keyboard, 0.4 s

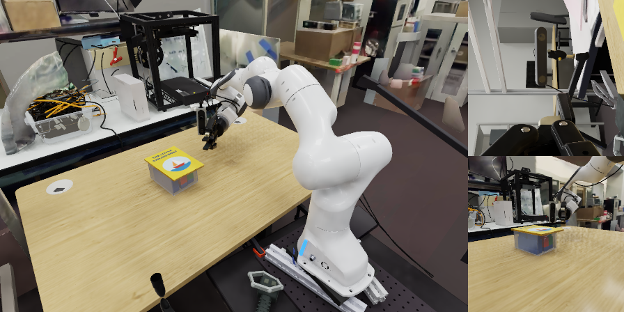R -111 544 919, -27 2 -96, 0 100 2, 35. Camera 693, 0 55 84, 100 0 0

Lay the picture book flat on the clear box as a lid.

> x1
